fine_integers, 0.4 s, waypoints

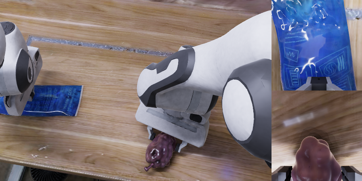R 416 -25 33, -48 14 -87, -29 -96 0, 67. L 505 405 30, -1 0 -100, 100 1 -1, 0. Camera -14 -14 884, 57 10 -82, 17 -99 0
41632,-2488,3335,-29340,4342,7832,6734,50490,40519,2992,-22094,-22234,70,0

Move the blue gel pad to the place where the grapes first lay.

41959,-4422,9405,-28729,6050,7672,2673,50488,40524,2986,-22083,-22230,53,0
